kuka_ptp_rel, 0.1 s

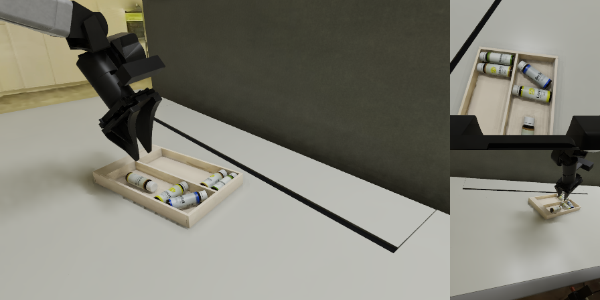R joints 12 145 125 -59 37 75, 524 44 90, 27 -55 -79, -91 -41 -3, 35. Camera 308 -485 349, 57 70 -43, 77 -64 -1

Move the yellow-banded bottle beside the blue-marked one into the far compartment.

PTP_REL {A1 -0.52, A2 -0.21, A3 -0.55, A4 1.41, A5 -0.74, A6 -5.07}
GRIP(35.3)
